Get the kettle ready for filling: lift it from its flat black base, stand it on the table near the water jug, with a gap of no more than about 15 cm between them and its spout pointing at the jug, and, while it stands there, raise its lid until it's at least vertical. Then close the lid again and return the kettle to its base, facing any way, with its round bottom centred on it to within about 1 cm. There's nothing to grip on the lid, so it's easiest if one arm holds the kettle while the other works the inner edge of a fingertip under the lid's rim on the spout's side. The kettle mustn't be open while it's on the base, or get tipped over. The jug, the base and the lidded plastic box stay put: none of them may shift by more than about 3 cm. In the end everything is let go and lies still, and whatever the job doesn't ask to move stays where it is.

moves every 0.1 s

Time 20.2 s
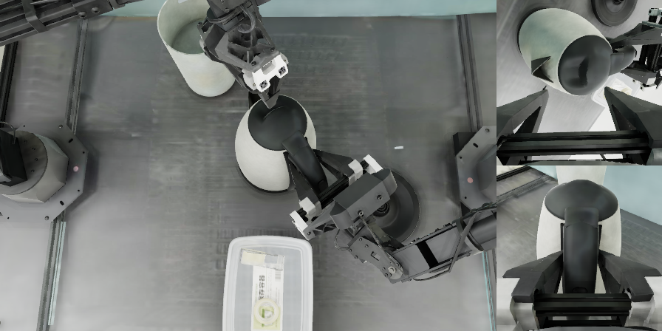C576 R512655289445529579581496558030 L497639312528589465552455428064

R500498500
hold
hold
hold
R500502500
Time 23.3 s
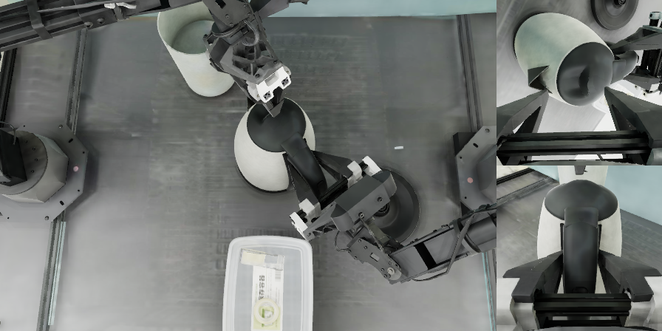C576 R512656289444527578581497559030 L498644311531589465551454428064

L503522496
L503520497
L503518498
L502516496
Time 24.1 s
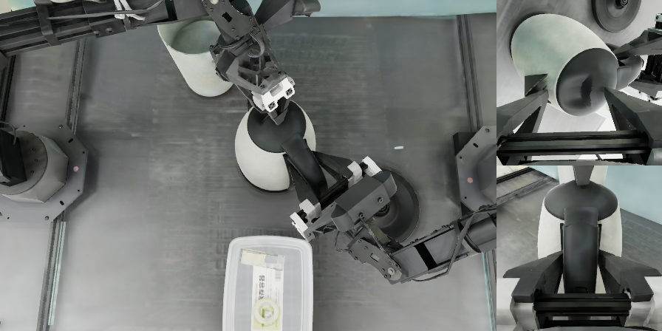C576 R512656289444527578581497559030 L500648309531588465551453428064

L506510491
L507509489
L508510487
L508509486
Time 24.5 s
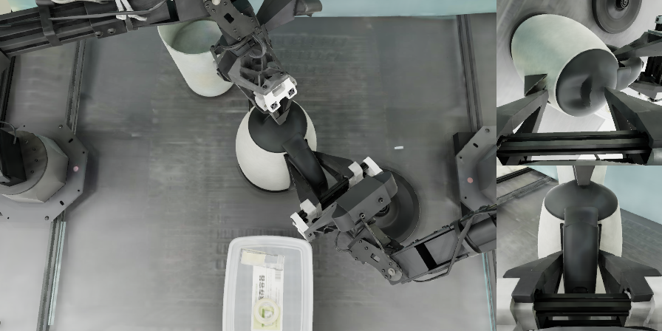C576 R512656289445527579581497558030 L500648309531589466552454428064

L509507484
R499500502 L508507484499502502500
R498500502 L508507485
R498501502 L507508485499503501500
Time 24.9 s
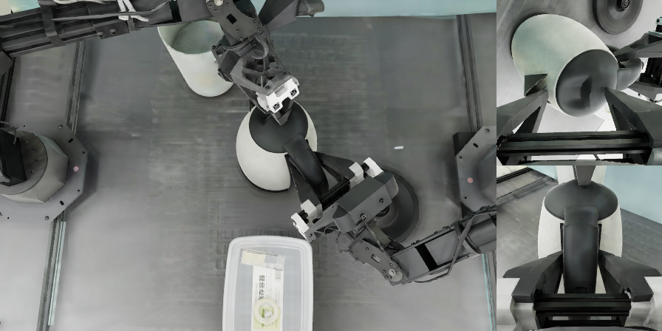C576 R513656289445527579581498558030 L501648309530589466553455428064

R498500502 L507507485499503501500
R498501502 L507507485499503501500
R498501502 L507508484499503501500
R498501502 L507507485
R498501502 L507508485
R498501502 L508508483501503502500
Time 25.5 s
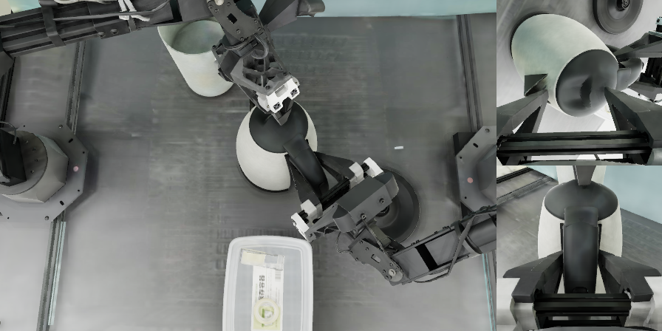C576 R513656289445527579581498558030 L501648309530589466553455428064

R498501502 L508509482504503504500
R498501503 L509508482505503506500
R498501503 L509507481506503506500
R498500502 L509507480506504506500
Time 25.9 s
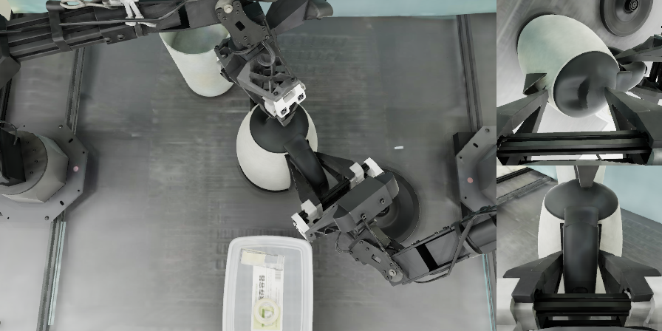C576 R513656289445527579582498558030 L502647309526593473556463426064

R498501502 L509507480506504506500
R498500502 L508508480503504504500
R498500503 L507508480501504502500
R498501503 L506506481500504502500
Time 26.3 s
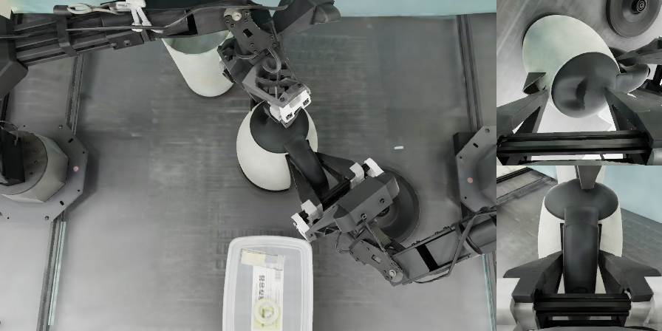C576 R513656289445528579582498558030 L502647309522595477558469425064

R498500503 L507503480500504501500
R497500503 L507498480499504501500
R498501503 L507494479499504500500
R498500503 L508489479499504500500
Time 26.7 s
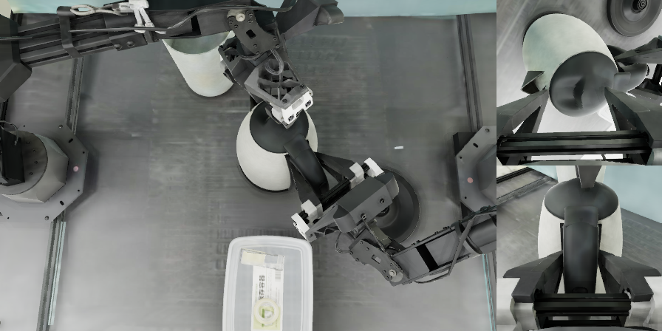C576 R513656289445528579582498558030 L503646308521595478558470424064

R498500503 L508486479499504500500
R497500503 L508483479496504497500
R497500503 L508482478494504495500
R498500503 L509477477491504493500
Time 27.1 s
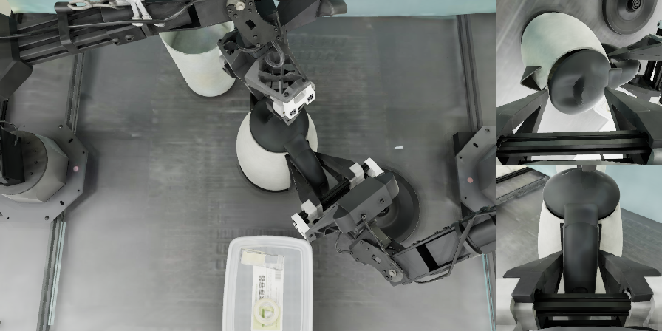C576 R513656289445528579582498558030 L503641308521595476558468425064

R498500503 L511471475490504491500
R498500503 L513467472489505490500
R497501503 L514466470489505489500
R497500503 L516469467489505490500
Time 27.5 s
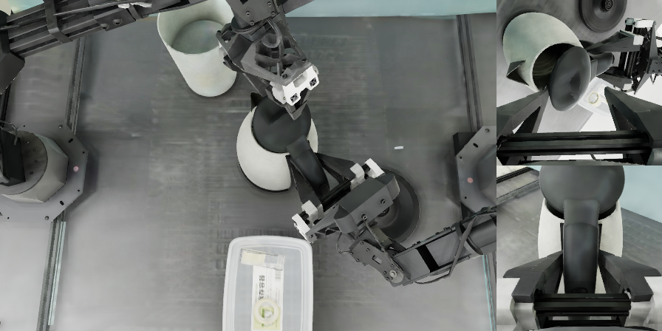C576 R513656288445528579582498558030 L505632305529589466555455429064

R497500504 L518471465489504490500
R497500504 L519477463489504491500
R497500504 L520483462490504492500
R497500503 L520490462490504493500
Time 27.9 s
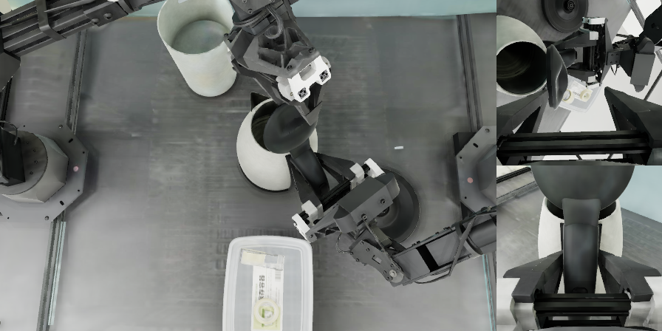C576 R513656289445528579582498558030 L510621298539581456548441435064

R497500503 L520497464491504495500
R498500504 L518503470493503497500
R498500503 L516500481494501496500
R498500502 L512501490496500497500
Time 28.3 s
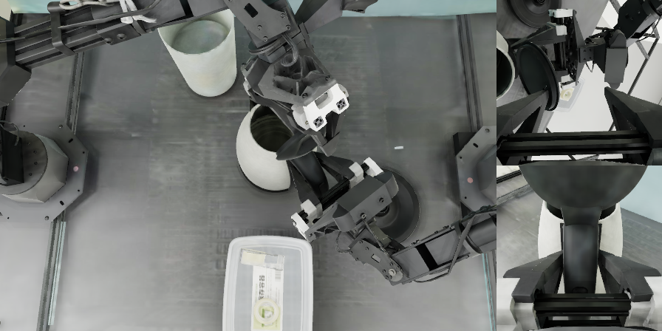C576 R513656289445528579581498558030 L514621288541575448543434438064

R498500502 L510502494
R499501503 L507503497
R498500502 L505503498
R498500502 L504503498
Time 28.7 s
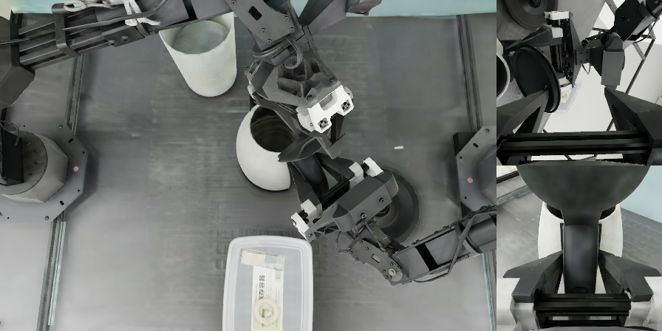C576 R513656289445528579581498558030 L515621287542574447543433439064

R499501503 L504502499
R498500502 L504502499
R498500502 L503501499
R499501503 L502501500
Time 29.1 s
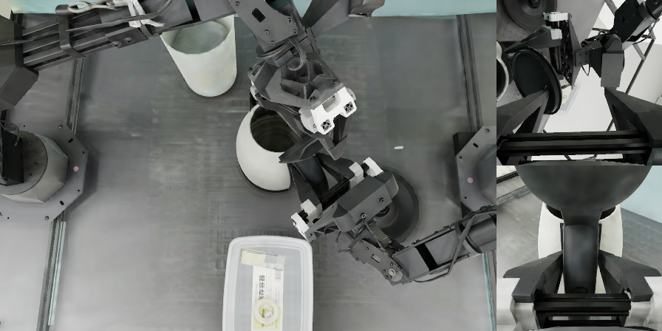C576 R513656289445528579581498558030 L516621287542574447542433439064

R498500502
R498500502
R498500502
R498500502
R498500502 L497510504503500502500
R498500502 L494518508505500503500
R498500502 L490528512507500506500
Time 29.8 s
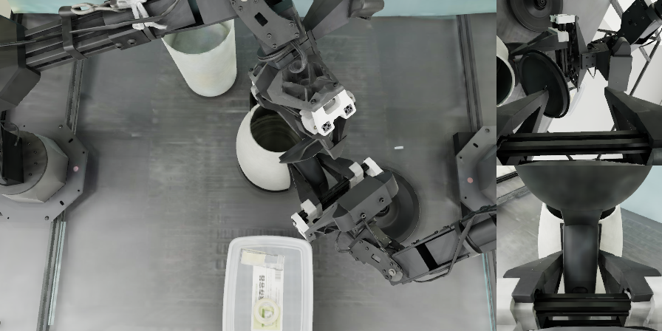C576 R513656289445528579581498558030 L516625288540577450544436437064

R498500502 L486531515509500507500
R498500502 L481519521508500506500
R498500502 L476506526506501504500
R498500502 L474496530505500503500
